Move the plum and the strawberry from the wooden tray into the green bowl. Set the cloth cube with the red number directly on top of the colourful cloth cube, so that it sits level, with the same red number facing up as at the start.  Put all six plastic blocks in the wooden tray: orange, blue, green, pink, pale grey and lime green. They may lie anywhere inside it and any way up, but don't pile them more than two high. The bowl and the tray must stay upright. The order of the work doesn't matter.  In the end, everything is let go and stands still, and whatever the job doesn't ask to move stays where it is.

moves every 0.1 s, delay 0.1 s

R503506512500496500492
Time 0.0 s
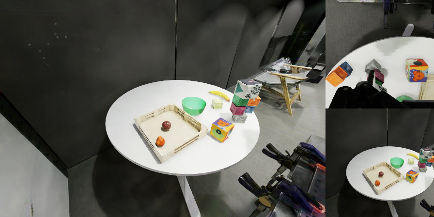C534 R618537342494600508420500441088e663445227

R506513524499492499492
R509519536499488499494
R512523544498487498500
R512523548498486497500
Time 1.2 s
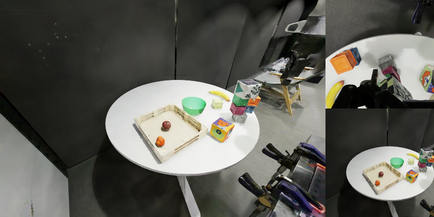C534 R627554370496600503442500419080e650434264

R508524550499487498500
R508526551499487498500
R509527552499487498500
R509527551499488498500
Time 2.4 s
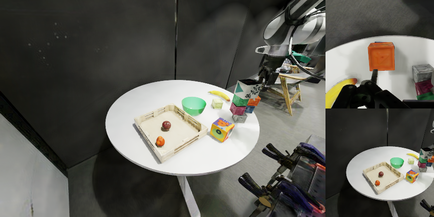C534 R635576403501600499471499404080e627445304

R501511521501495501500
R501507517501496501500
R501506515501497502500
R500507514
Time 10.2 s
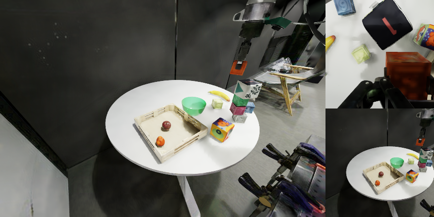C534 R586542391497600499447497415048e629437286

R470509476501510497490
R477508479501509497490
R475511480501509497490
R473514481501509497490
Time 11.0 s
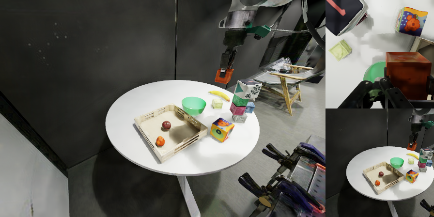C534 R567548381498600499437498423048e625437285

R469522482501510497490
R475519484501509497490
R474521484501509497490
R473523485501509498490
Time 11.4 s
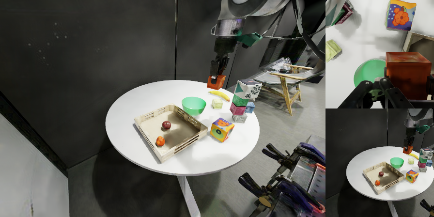C534 R557553376498600499432498427048e620439287

R469526484501510498490
R476521487500508498490
R474524487500508498490
R473525488500509498490
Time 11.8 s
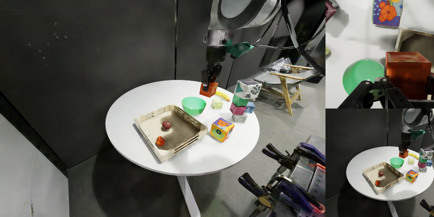C534 R549560372499600499428499431048e616441288

R468528487501510499490
R474523489500509498490
R474527489500508498490
R474530490500508498490
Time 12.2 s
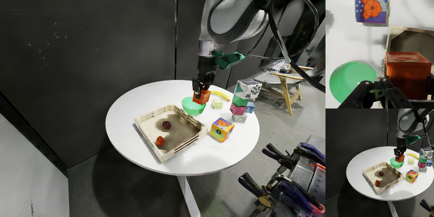C534 R541567368499600499424499435048e610443290

R471534490501509499490
R477528492501508499490
R478531492500508498490
R479534492500508498490
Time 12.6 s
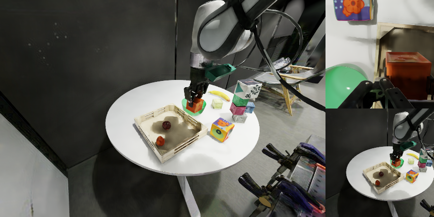C534 R534576365499600499421499439048e604447293

R477538492500508498490
R481532493501507498490
R483535494501506498490
R484538495501505498490
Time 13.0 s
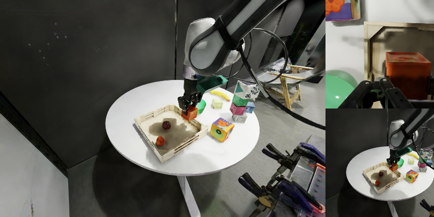C534 R528586363499600499418499442048e598452296

R485540495501505499490
R487541496501505499490
R490537497501504498490
R493531498501503498490
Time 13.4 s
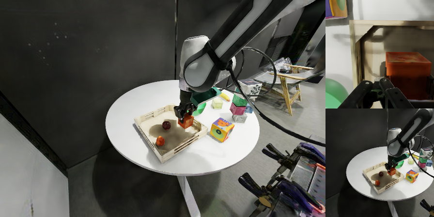C534 R525597361499600499417498444048e592458299

R494525499501503498490
R495519499501503499490
R496515499500503499490
R497510498500503499490
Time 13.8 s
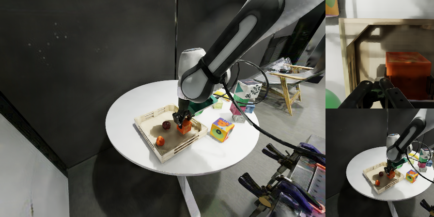C534 R523605361499600499417499444048e589463301

R498509498500503499490
R499509499
R499509499
R500510499
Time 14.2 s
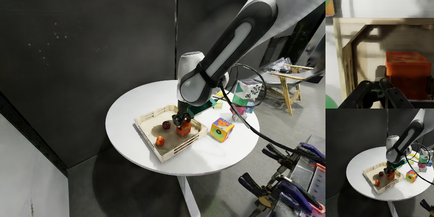C534 R523607361499600499417499445048e587464302

R499510499
R499507499
R499505499
R500502499
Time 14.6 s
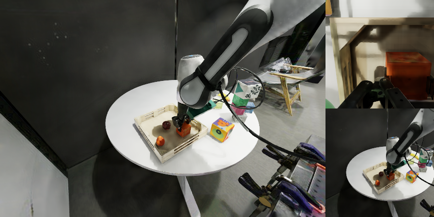C534 R523610361499600499416499445048e586466302

hold
hold
hold
hold
hold
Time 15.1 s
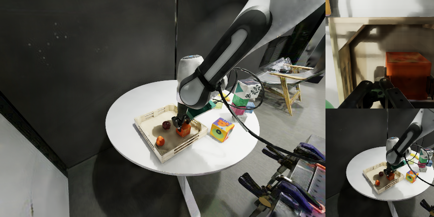C534 R523610361499600499416499446048e586466302

hold
hold
hold
hold
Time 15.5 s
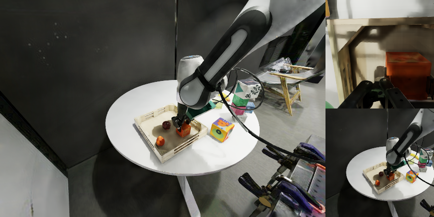C534 R523610361499600499415499447048e586466302

hold
hold
hold
R502500501
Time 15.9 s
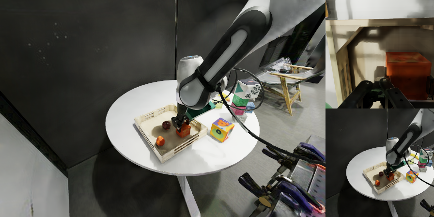C534 R522610361499600499415499447048e586466302

R502500501
hold
hold
hold
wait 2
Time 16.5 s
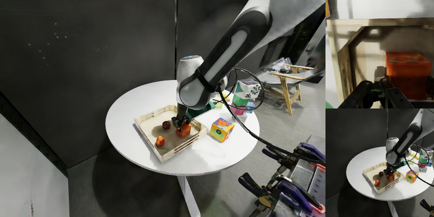C534 R523610361500600500415499447048e586466302

R500499500500500499527
R500498500500500500527
R499498500500500500527
R499497500500500500520
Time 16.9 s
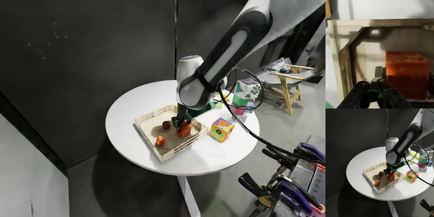C534 R523610361500600500415500447060e586466302

R500486500500500500511
R500475500
R487465505
R474458509
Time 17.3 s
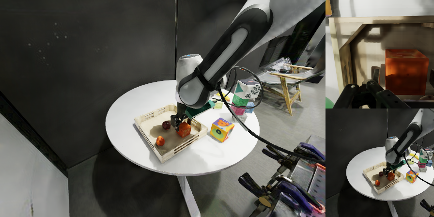C534 R522608362501600500415500447076e586466301

R464465513
R461476514
R470489512
R473501512
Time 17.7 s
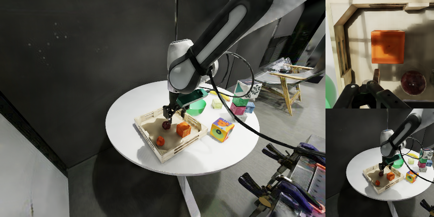C534 R513597365500600500415500447076e586465300

R476507512
R479509511
R480508510
R482506509
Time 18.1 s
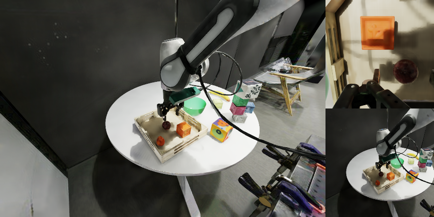C534 R507597367500600500415500447076e583469301

R484504508
R488503506
R489503505
R490504504
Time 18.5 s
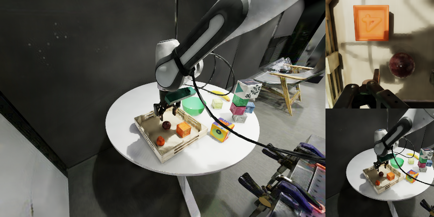C534 R503598369501600500415501447076e581472302

R491504504
R490504504
R490504503
R492503503
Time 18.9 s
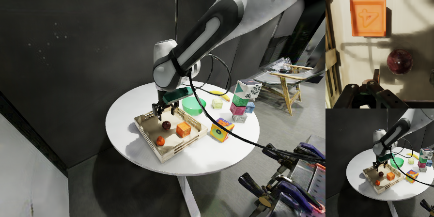C534 R501598370501600500415501447076e580474303

R494503502
R496502501
R497502501
R498502500
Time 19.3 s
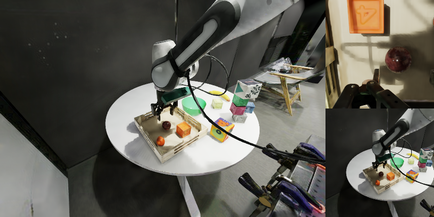C534 R500598371501600500415501447076e580475303

R498502500
R499501500
hold
hold
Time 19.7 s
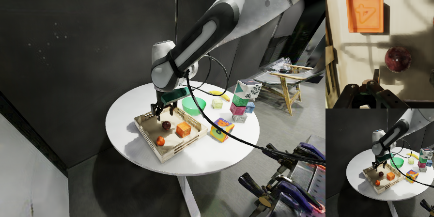C534 R500599371501600500415501447076e580476303

hold
hold
hold
hold
hold
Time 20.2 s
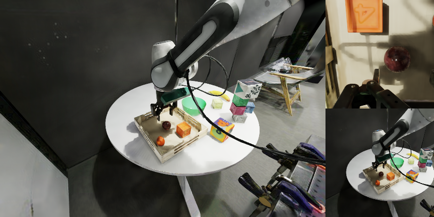C534 R499599371500600500415500447076e580476304

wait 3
R502510498
R505519497
R505520497
R504523498
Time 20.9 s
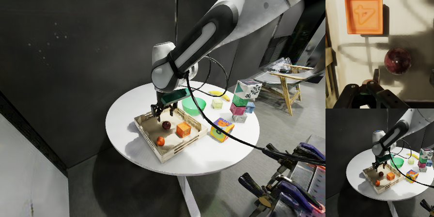C534 R500601370501600499415500447076e579477304

R501523500
R499519501
R498518502
R498515503
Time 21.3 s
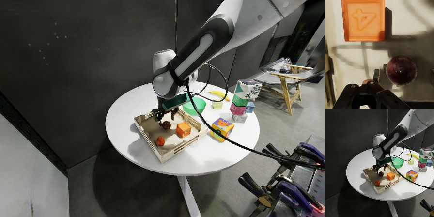C534 R501607369502600498415501447076e578479305

R497513504
R497512504502499502500
R496512504502499502500
R495510504502499502500
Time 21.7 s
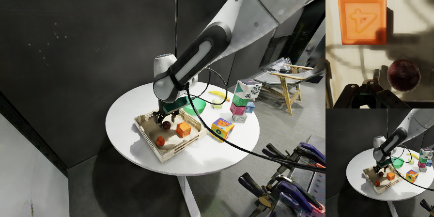C534 R502610369502600498415501447076e578481305

R495510504502499502500
R495509505502499502500
R496507505502500503500
R496506505502500503500
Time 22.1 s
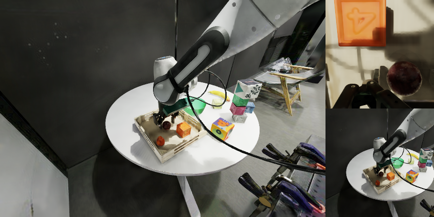C534 R502612369502600498415501447076e577482306

R496504504
R497503504
R496503503
R497503503
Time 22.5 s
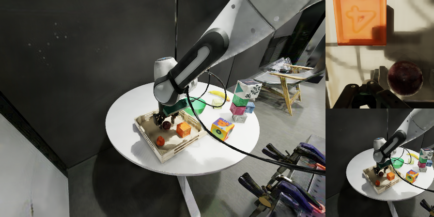C534 R501612369502600499415501447076e577483306

R498503502
R499503501
hold
hold
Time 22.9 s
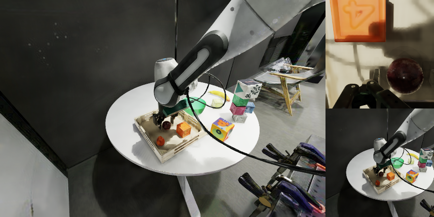C534 R501613370500600500415500447076e577483306

hold
R501499498
R501499498
R501499498
R501499498
R501499499
R501499499
R501498499500499500460
R501497499500499500460
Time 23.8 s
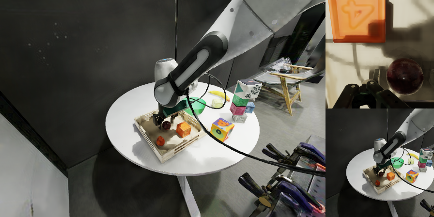C534 R501614370500600500415500447074e577484306

R501496499500500500460
R501496499500500500460
R501495499500500499460
R501495499500500499460
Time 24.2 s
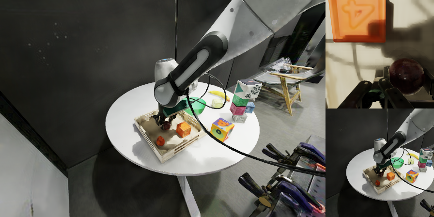C534 R501614370500600500416500446050e577483306

R501481499500500499460
R501467499500500499460
R506447502499500499490
R514433504497500497490
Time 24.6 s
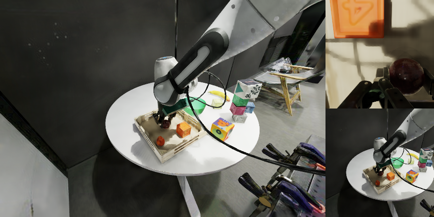C534 R499610371499600501416499446050e578482306

R531433512494500495490
R546438520492500493490
R552454525491500493490
R552468525491500493490
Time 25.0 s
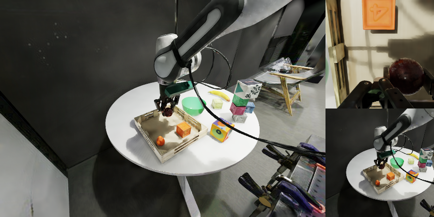C534 R505592375501600496416499446050e583473306

R546478523492500493490
R540484521492500493490
R537486522492500494490
R535486524492500494490
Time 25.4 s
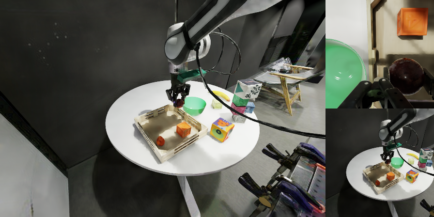C534 R520586383506599488416499446050e590470310

R536490527492500494490
R537494530492500494490
R535499531493500494490
R534508531493500493490
